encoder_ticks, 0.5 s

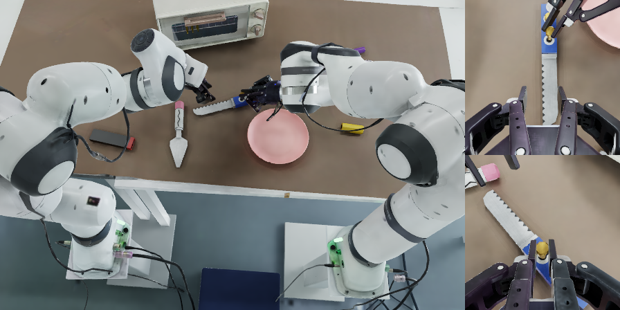R joints 32 5 5 -138 115 154 -139, 436 -16 50, 27 75 -61, 94 -34 0, 15. L joints -10 -10 -31 -146 -49 155 75, 414 96 80, 16 -42 -89, -94 -34 -1, 43. Camera -223 -1 1111, 38 1 -92, 7 -100 2
2416,2101,2105,479,3357,3802,466,15,1940,1929,1695,384,1489,3806,2903,43

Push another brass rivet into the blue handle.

2416,2119,2105,485,3375,3799,444,0,1940,1929,1695,384,1489,3806,2903,44
